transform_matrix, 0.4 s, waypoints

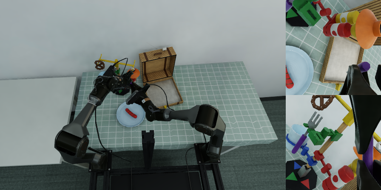R 343 89 230, 90 44 -3, 37 -71 60, 10. L 344 109 261, 54 -37 -76, 36 -71 61, 25. Camera -155 49 981, 50 -1 -87, -7 -100 -2
right matrix: -0.247 0.369 0.896 0.343 0.549 -0.708 0.444 0.089 0.798 0.602 -0.028 0.230; gripper: 0.010
left matrix: 0.762 0.361 0.538 0.344 0.599 -0.708 -0.373 0.109 0.247 0.607 -0.756 0.261; gripper: 0.025

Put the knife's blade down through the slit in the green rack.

right matrix: -0.249 0.369 0.895 0.343 0.550 -0.707 0.445 0.089 0.797 0.603 -0.027 0.230; gripper: 0.000
left matrix: 0.755 0.373 0.540 0.346 0.609 -0.704 -0.365 0.110 0.244 0.604 -0.759 0.254; gripper: 0.024
